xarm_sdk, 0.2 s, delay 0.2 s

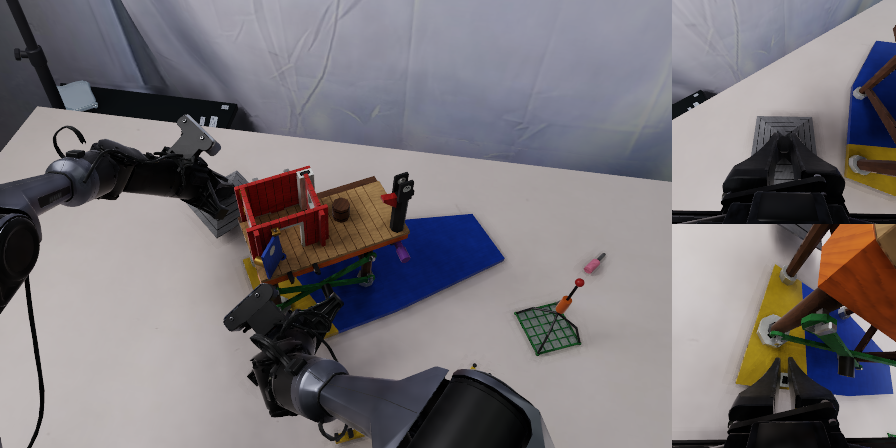R 324 56 25, 65 10 -76, 63 -63 45, 9. L 530 227 81, 57 -42 -71, -64 -77 -6, 16. Camera -16 -55 734, 60 10 -79, 16 -99 0
right.set_servo_cartesian([324.0, 56.3, 25.1, 149.1, -28.0, 60.4])
right.set_gripper_position(73)
left.set_servo_cartesian([530.2, 227.1, 81.0, -175.4, -44.5, -43.1])
left.set_gripper_position(134)

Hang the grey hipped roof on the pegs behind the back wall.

right.set_servo_cartesian([323.3, 53.5, 19.2, 149.4, -26.9, 59.9])
right.set_gripper_position(65)
left.set_servo_cartesian([533.4, 213.9, 202.1, -179.5, -53.4, -40.1])
left.set_gripper_position(0)
